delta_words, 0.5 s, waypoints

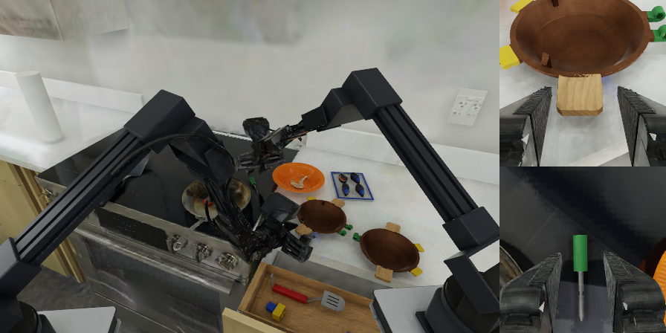R 16 540 798, -17 80 58, 96 0 28, 34. L 141 567 557, 68 37 63, 68 1 -73, 53. Camera 596, 0 54 84, 100 0 0

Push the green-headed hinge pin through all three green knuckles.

R left 5 down 31 away 9 tipnear 1 close 1 L right 0 tipaway 0 open 1
